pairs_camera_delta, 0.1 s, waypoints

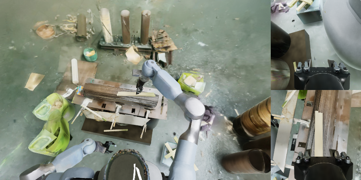R 10 5 1190, -26 47 84, 2 -87 49, 55. L -186 497 1320, 48 35 80, -31 93 -21, 56. Camera 1736, 0 -49 -87

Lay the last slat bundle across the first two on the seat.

R: position x=-2 y=+24 z=+31 rotation rx=-0.3 ry=-0.4 rz=+0.7 grip=+1 | L: position x=+1 y=+0 z=-1 rotation rx=-0.1 ry=+0.1 rz=+0.0
